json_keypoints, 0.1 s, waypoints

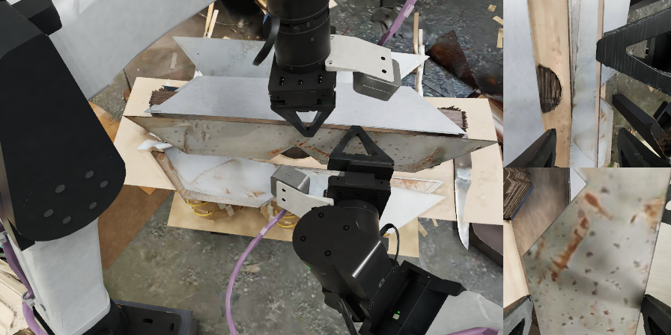R 256 -73 113, 96 0 -27, 27 3 96, 75. L 288 -12 157, -20 -16 -97, -98 0 21, 41. Camera 48 -4 542, 38 13 -92, 14 -99 -8
{"right": {"points": [140.7, -72.6, 145.7, 243.6, -74.2, 67.8, 269.0, -71.4, 159.1]}, "left": {"points": [312.4, 6.4, 272.5, 257.7, -12.4, 162.9, 317.9, -12.3, 150.2]}}

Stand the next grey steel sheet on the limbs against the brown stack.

{"right": {"points": [140.4, -71.7, 145.7, 244.7, -71.8, 73.0, 267.3, -69.8, 154.0]}, "left": {"points": [308.5, 1.9, 259.1, 248.5, -17.9, 152.4, 308.5, -17.7, 136.7]}}
